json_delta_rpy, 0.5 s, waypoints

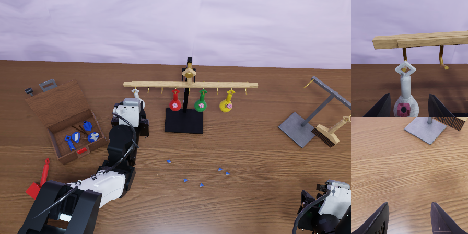R 203 -299 185, 77 -15 -62, -19 -98 0, 38. L 464 174 181, 99 -4 -15, -4 -100 1, 38. Camera 66 59 849, 47 -1 -88, 1 -100 2

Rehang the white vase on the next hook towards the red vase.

{"right": {"position": {"x": 0.1, "y": 0.3, "z": -0.4}, "rotation": {"roll": 0.2, "pitch": -0.4, "yaw": 0.2}}, "left": {"position": {"x": 6.3, "y": 4.3, "z": 4.2}, "rotation": {"roll": 1.0, "pitch": -1.3, "yaw": 0.5}}}
